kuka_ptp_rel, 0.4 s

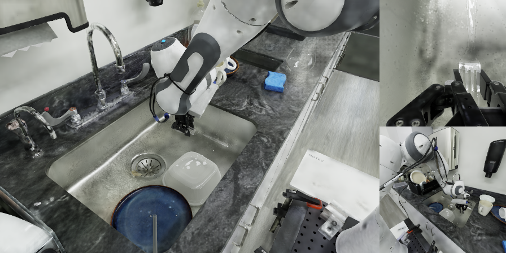R joints 10 41 -19 -110 -4 143 -11, 584 -130 -77, -13 -24 -96, -15 96 -22, 26. Camera 210 443 519, 42 -64 -65, -81 -58 5

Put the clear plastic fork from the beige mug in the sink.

PTP_REL {A1 -0.60, A2 2.29, A3 0.46, A4 1.37, A5 0.55, A6 0.74, A7 -0.34}
GRIP(0.0)
